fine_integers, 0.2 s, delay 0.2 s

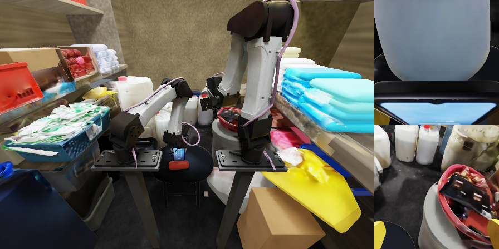R 373 -146 817, 89 -17 -42, -6 -96 27, 94. L 366 67 533, 74 7 -67, 9 -100 -1, 81. Camera -320 2 1114, 85 1 -53, 1 -100 0
37340,-14638,81747,24410,1413,15211,9358,36566,6712,53301,-28317,-1205,-12558,8136

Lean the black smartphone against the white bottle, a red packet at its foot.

37336,-14638,81743,24402,1397,15211,9394,36750,6899,52182,-28233,-1269,-12633,4028
